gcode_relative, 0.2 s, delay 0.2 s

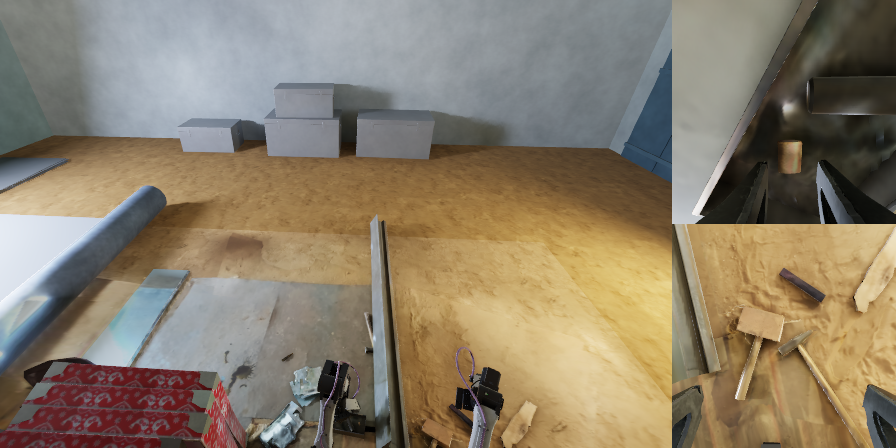R 277 -270 431, 46 0 -89, 0 -100 0, 90. L 277 243 35, -3 1 -100, -79 -61 2, 26. Camera -512 7 1625, 81 26 -53, 30 -95 0

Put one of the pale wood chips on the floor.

T2 G91 G1 X0.0 Y0.0 Z0.0 A0.0 B0.0 C0.0 S25.6
